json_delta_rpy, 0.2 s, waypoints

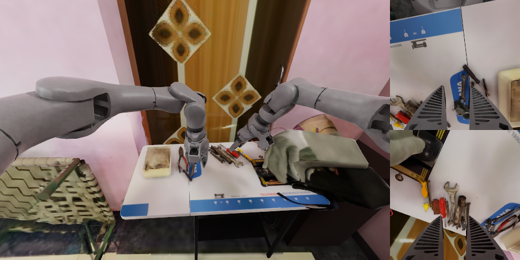R 690 -184 108, 37 26 -89, -58 82 0, 56. L 591 18 89, 20 -2 -98, 10 99 0, 56. Base. Camera 51 24 632, 84 1 -54, 0 -100 0

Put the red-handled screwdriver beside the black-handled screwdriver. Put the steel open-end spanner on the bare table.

{"right": {"position": {"x": -0.3, "y": 0.0, "z": -0.3}, "rotation": {"roll": 0.0, "pitch": 0.1, "yaw": 0.0}, "grip": 0.46}, "left": {"rotation": {"roll": 0.1, "pitch": 0.0, "yaw": 0.0}, "grip": 0.46}, "base": {"forward": 10.0, "left": 0.0, "turn_left": 0.0}}
